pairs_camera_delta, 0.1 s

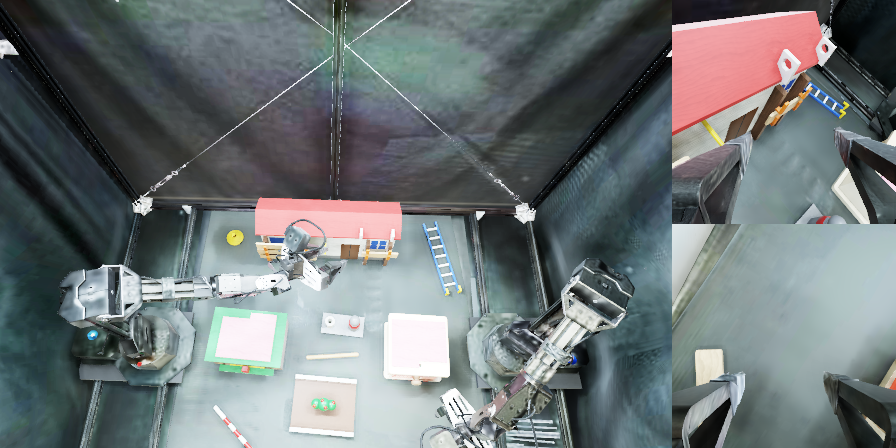R 261 486 1056, -32 49 81, -48 -82 31, 56. L -5 80 1100, 77 -28 58, 64 43 -64, 64. Camera 1238, 2 -43 -90

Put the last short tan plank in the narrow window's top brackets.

R: position x=+42 y=+43 z=+3 rotation rx=+3.5 ry=+10.4 rz=-5.5 grip=-1 | L: position x=+0 y=+0 z=+0 rotation rx=-0.1 ry=+0.0 rz=+0.0 grip=+1
